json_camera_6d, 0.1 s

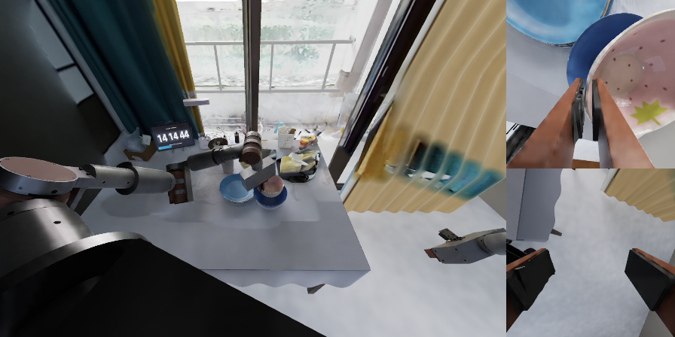R 624 267 570, 13 48 87, 95 -32 3, 72. L 33 88 778, 12 65 75, 84 -47 28, 7. Base. Head 23 45. Camera 766, -1 -71 -71
{"right": {"position": [0.624, 0.267, 0.570], "rotation": [-0.294, -0.819, 0.493, 0.946, -0.321, 0.032], "gripper": 0.072}, "left": {"position": [0.033, 0.088, 0.778], "rotation": [-0.535, -0.594, 0.601, 0.836, -0.474, 0.276], "gripper": 0.007}, "base": [0.000, 0.000, 0.000], "head": [0.399, 0.789]}

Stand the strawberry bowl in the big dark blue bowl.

{"right": {"position": [0.623, 0.267, 0.570], "rotation": [-0.294, -0.819, 0.493, 0.946, -0.321, 0.031], "gripper": 0.072}, "left": {"position": [0.034, 0.096, 0.786], "rotation": [-0.534, -0.594, 0.601, 0.837, -0.474, 0.275], "gripper": 0.000}, "base": [0.000, 0.000, 0.000], "head": [0.398, 0.788]}
